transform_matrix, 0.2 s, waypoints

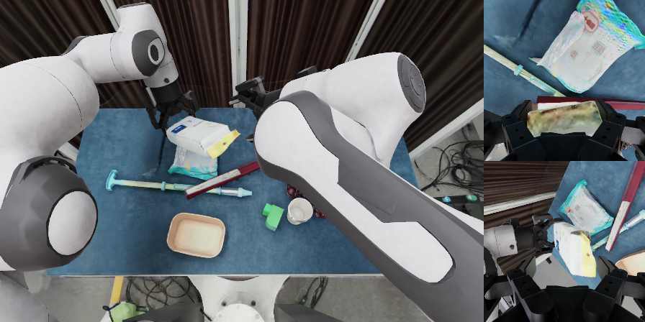R 488 -15 388, 33 58 -75, -65 -43 -62, 76. L 590 173 181, -39 -16 -91, 57 -82 -10, 76. Camera 175 -19 872, 41 1 -91, 2 -100 -1
right matrix: 0.684 -0.653 0.326 0.488 -0.689 -0.432 0.582 -0.015 -0.239 -0.623 -0.745 0.388; gripper: 0.076
left matrix: 0.725 0.567 -0.391 0.590 0.552 -0.818 -0.163 0.173 -0.412 -0.097 -0.906 0.181; gripper: 0.076

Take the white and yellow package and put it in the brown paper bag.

right matrix: 0.656 -0.665 0.357 0.478 -0.709 -0.380 0.594 -0.006 -0.259 -0.643 -0.721 0.387
left matrix: 0.690 0.573 -0.442 0.579 0.563 -0.809 -0.170 0.161 -0.455 -0.132 -0.880 0.187; gripper: 0.055
